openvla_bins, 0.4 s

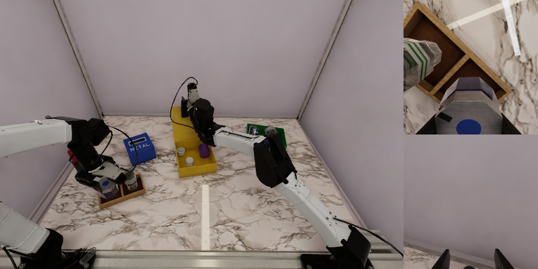R -62 -164 848, -32 -71 62, 94 -19 27, 46. L -338 171 663, 10 78 62, -34 61 -72, 58. Camera 643, 2 -76 -65

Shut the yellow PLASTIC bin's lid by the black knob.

128 129 128 127 128 127 121 128 128 128 128 128 128 46
